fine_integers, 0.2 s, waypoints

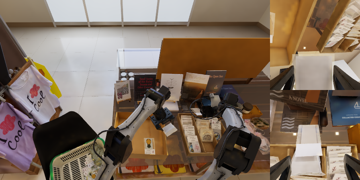R 437 -437 124, 60 -2 -80, 1 -100 3, 78. L 312 -142 179, -18 -46 -87, 37 -85 37, 60. Camera -51 53 876, 67 -4 -74, -4 -100 2
43711,-43735,12404,29551,288,9793,7759,31249,-14237,17945,26374,4515,-3685,6016

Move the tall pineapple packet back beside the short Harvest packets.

43446,-42834,9821,30136,70,9424,7730,31251,-14235,17943,26376,4516,-3683,5369
